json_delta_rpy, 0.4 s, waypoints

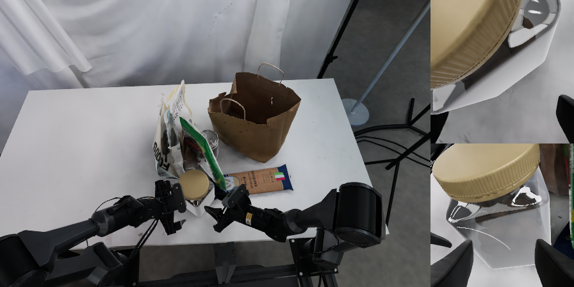R 159 -6 99, 48 75 -46, 73 -63 -26, 54. L 168 115 73, 31 -38 -87, -94 -22 -24, 100. Camera -100 -9 905, 51 -1 -86, -6 -100 -2

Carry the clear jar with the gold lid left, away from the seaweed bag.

{"right": {"position": {"x": 9.8, "y": 14.0, "z": 5.5}, "rotation": {"roll": 1.6, "pitch": -0.3, "yaw": 0.0}, "grip": 0.53}, "left": {"position": {"x": 1.0, "y": -18.7, "z": 3.9}, "rotation": {"roll": -1.5, "pitch": -1.9, "yaw": -1.2}}}
